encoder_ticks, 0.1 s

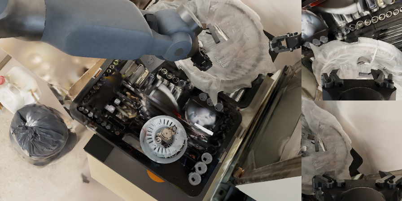R joints -102 -71 45 86 128 -28 3, 674 -265 231, 54 -8 -84, 43 -83 36, 103. L joints 137 72 -89 -84 56 -26 22, 625 -69 106, 46 -36 -81, 63 77 1, 76. Camera 143 51 870, 36 -4 -93, 29 -95 15
890,1243,2564,3032,3502,1731,2082,103,3605,2862,1031,1087,2691,1750,2293,76

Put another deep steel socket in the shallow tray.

890,1243,2564,3032,3502,1731,2082,103,3614,2885,1039,1171,2730,1719,2218,77
